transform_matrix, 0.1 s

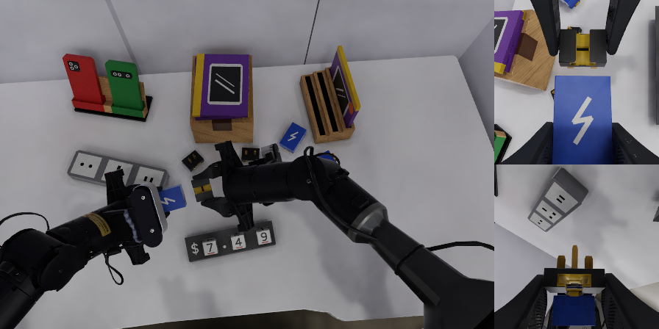R 312 20 171, 19 74 -64, -87 -18 -46, 38. L 291 100 178, 50 -46 -73, -86 -20 -46, 36. Camera 100 -34 799, 37 -3 -93, -7 -100 0
right matrix: 0.462 -0.867 0.186 0.312 -0.645 -0.184 0.742 0.020 -0.609 -0.462 -0.645 0.171; gripper: 0.038
left matrix: -0.068 -0.863 0.500 0.291 -0.866 -0.198 -0.459 0.100 0.495 -0.464 -0.735 0.178; gripper: 0.036

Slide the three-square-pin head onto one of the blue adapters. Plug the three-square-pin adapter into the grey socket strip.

right matrix: 0.457 -0.870 0.184 0.310 -0.646 -0.183 0.741 0.030 -0.611 -0.458 -0.646 0.170; gripper: 0.027
left matrix: -0.069 -0.863 0.500 0.291 -0.866 -0.197 -0.460 0.100 0.495 -0.465 -0.734 0.178; gripper: 0.024
